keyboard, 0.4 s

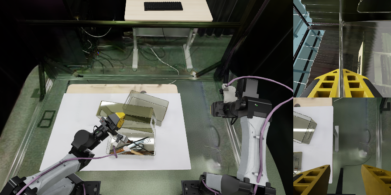R 344 640 385, -2 87 49, 100 1 2, 46. L -90 657 360, 74 -22 63, 18 97 13, 3. Camera 959, 2 82 57, 100 -3 0

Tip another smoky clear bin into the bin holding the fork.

L> a35 r3 w37 k11 q9 l9 x3
